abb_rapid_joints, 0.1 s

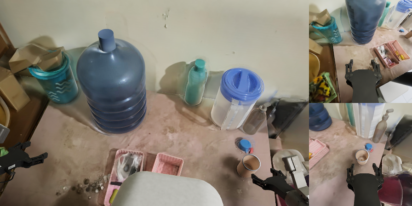R joints -38 37 36 -124 25 43 39, 352 -343 130, 70 32 -64, 42 -91 0, 72. L joints 75 33 -83 -125 -54 33 -53, 257 438 262, 75 -31 -59, -37 -93 2, 72. Camera -17 7 988, 58 9 -81, 16 -99 1
T_ROB_R: MoveAbsJ [-37.7,36.8,35.6,-124.4,24.8,43.2,38.8], vmax, fine, tool0;
T_ROB_R: g_MoveTo 72.4;
T_ROB_L: MoveAbsJ [74.8,33.4,-82.8,-125.2,-53.8,33.2,-53.4], vmax, fine, tool0;
T_ROB_L: g_MoveTo 72.4;

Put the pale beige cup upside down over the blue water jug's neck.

T_ROB_R: MoveAbsJ [-36.5,37.0,33.3,-123.9,24.3,43.1,37.7], vmax, fine, tool0;
